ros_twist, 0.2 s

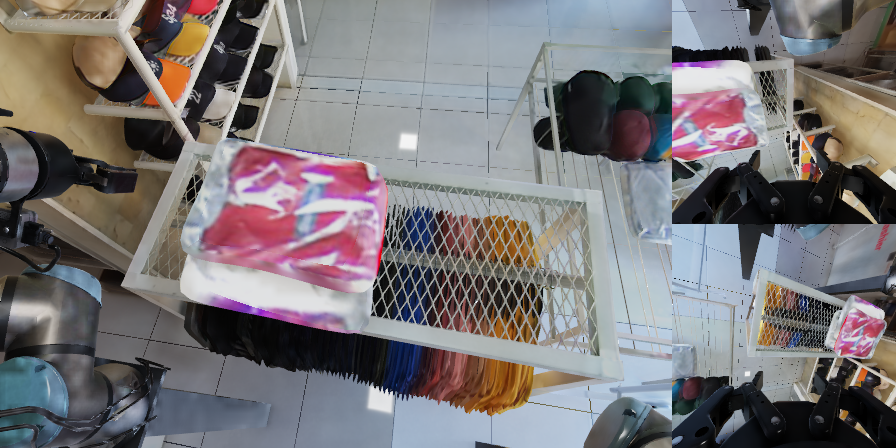R 427 -413 350, 25 40 -88, -18 92 36, 81. L 323 425 342, 55 18 -82, 8 96 27, 87. Camera 59 1 782, 43 14 -89, 16 -98 -8

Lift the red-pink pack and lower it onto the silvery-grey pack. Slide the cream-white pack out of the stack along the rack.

right_twist: {linear: {x: 0.090, y: 0.221, z: -0.140}, angular: {x: 0.60, y: 0.35, z: 0.36}}
right_gripper: {position: 0.077}
left_twist: {linear: {x: -0.118, y: -0.166, z: -0.141}, angular: {x: 0.55, y: -0.24, z: -0.22}}
left_gripper: {position: 0.087}
